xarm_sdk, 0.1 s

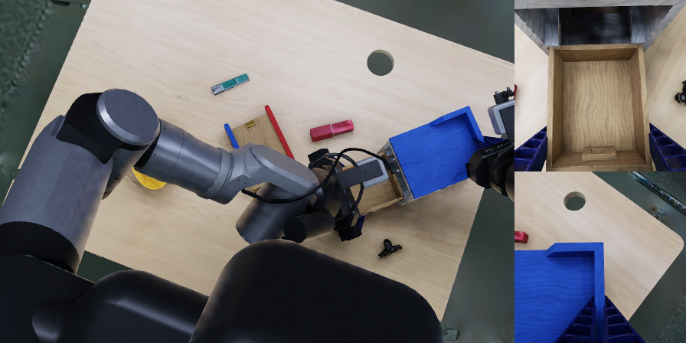R 456 -232 143, 44 39 -81, 66 -75 0, 9. L 322 -76 45, 35 -43 -83, -76 -65 2, 88. Camera 118 24 1226, 15 6 -99, 35 -94 0
right.set_servo_cartesian([455.6, -232.4, 142.5, 179.8, -36.0, 41.7])
right.set_gripper_position(75)
left.set_servo_cartesian([322.2, -75.5, 45.4, 178.7, -33.6, -48.4])
left.set_gripper_position(725)

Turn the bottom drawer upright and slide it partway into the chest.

right.set_servo_cartesian([455.6, -232.1, 142.6, 179.8, -35.9, 41.7])
right.set_gripper_position(0)
left.set_servo_cartesian([326.2, -77.0, 45.3, 178.9, -33.7, -48.2])
left.set_gripper_position(391)
